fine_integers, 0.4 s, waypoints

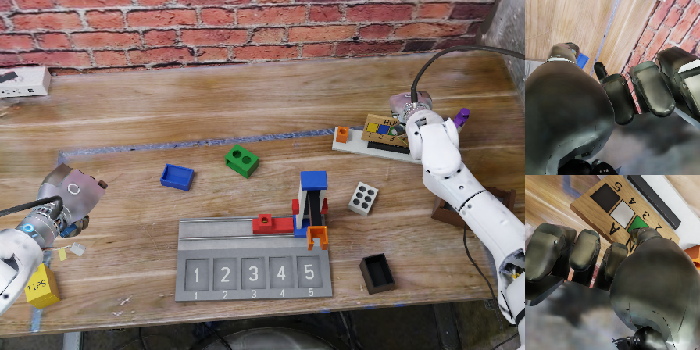R 737 -358 99, 15 -4 -99, -95 27 -16, 5, tips 5 -153 240, 4 -164 240, 12 -136 156, 36 -137 149, 50 -146 133. L 482 324 269, 33 25 -91, 91 -33 24, 30, tips -41 151 228, -40 190 226, -16 150 130, 6 152 125, 21 164 111. Camera 27 31 1134, 50 -4 -87, -8 -100 0
73708,-35846,9927,-18345,24193,-1904,493,477,-15291,23953,414,-16409,24022,1212,-13609,15576,3609,-13698,14938,4994,-14585,13284,48192,32399,26850,-24641,-18175,-6700,2953,-4093,15100,22849,-3954,18982,22576,-1592,15004,13044,577,15210,12482,2082,16379,11134

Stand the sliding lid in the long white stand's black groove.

73594,-35675,9307,-18318,24224,-1906,0,462,-15237,23985,409,-16424,24031,1212,-13609,15576,3609,-13698,14938,4993,-14587,13283,48183,32392,26848,-24647,-18184,-6701,3211,-4054,15187,22819,-3950,18971,22573,-1592,15004,13044,577,15210,12483,2079,16384,11130
